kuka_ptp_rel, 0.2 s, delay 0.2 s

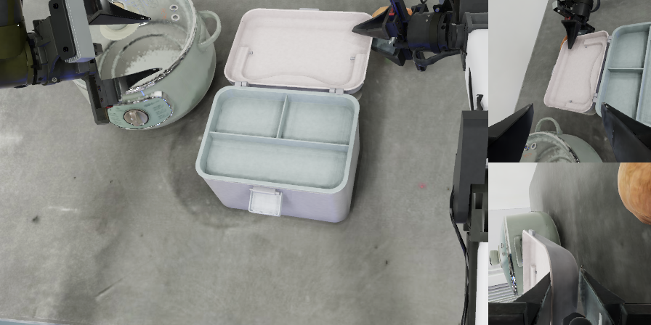R joints 2 148 123 -22 -65 45, 585 -134 87, 26 91 -33, -13 -30 -94, 20. L joints -18 89 91 -39 25 60, 405 104 306, 53 -63 -57, -82 -23 -52, 59. Camera 15 -194 818, 41 26 -88, 14 -96 -22

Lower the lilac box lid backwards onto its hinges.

R: PTP_REL {A1 -0.10, A2 0.14, A3 0.08, A4 -0.11, A5 -0.17, A6 -0.27}
R: GRIP(59.6)
L: GRIP(59.5)
